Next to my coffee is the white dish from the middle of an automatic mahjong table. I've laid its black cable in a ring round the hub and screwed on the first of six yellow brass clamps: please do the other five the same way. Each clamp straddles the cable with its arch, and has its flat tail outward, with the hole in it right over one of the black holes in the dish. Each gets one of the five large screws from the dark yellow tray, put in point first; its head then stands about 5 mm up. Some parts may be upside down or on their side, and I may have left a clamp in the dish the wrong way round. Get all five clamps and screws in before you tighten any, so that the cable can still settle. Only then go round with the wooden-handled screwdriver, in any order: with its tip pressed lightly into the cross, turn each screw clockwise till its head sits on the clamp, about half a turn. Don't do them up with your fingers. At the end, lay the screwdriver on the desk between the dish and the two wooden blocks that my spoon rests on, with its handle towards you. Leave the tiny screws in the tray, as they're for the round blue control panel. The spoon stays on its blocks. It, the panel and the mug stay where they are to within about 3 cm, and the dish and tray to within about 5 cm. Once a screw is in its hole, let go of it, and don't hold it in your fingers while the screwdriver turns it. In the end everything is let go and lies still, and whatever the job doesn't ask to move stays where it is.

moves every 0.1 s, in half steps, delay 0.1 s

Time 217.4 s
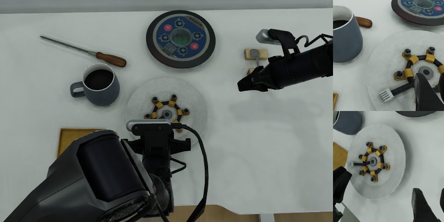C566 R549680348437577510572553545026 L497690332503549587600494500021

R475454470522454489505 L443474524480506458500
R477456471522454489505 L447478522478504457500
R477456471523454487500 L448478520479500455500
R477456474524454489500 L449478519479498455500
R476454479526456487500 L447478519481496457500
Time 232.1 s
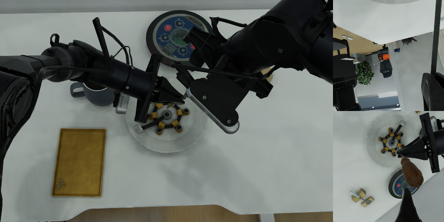C566 R520630326475593527419464546046 L513673334586550490523480595005

R493560509
R495556509
R497550508
R498548506
R503538502
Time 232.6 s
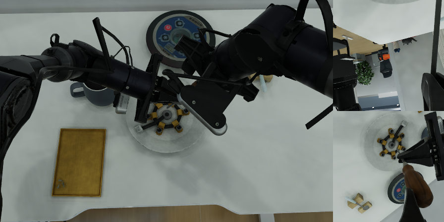C566 R517638328474593527418464545043 L513673334586550490523480595005

R504536501
R504534501
R503536502
R503538502
R503538502
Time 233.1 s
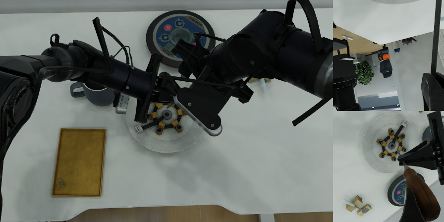C566 R516641329474593527418464545043 L513673334586550490523480595005

R504536501
R506530499
R507524498
R508520496
R508520496
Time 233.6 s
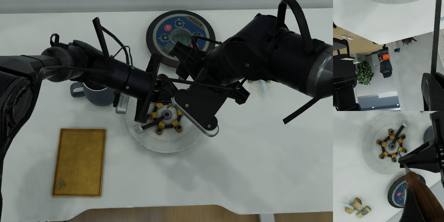C566 R516644329474593527418464545043 L513673334586550490523480595005

R508520496
R508516496
R505510497
R503504500
hold
